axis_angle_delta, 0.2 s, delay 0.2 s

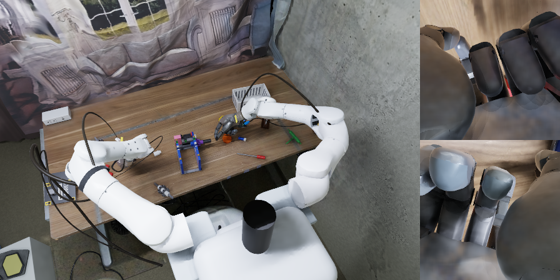R 525 -132 76, -45 64 -63, -67 22 71, 29, tips -50 -146 232, -47 -183 231, -8 -128 156, 13 -124 144, 20 -139 139. L 606 312 81, 61 -33 -72, -27 77 -58, 0, tips -43 167 217, -45 171 217, -16 144 139, 0 148 130, 17 150 127. Camera -195 170 1238, 52 -19 -83, -34 -94 0

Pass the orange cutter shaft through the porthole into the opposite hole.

right position: 0.0 0.0 0.0; rotation: -0.64 -0.17 -0.75 0.1; gripper: 3.2; thumb: 0.0 -0.1 0.0; index: 0.0 0.1 0.0; middle: 0.0 0.0 0.0
left position: 2.2 5.3 -0.7; rotation: 0.70 -0.18 0.69 11.8; thumb: 0.0 0.0 0.0; index: 0.0 0.0 0.0
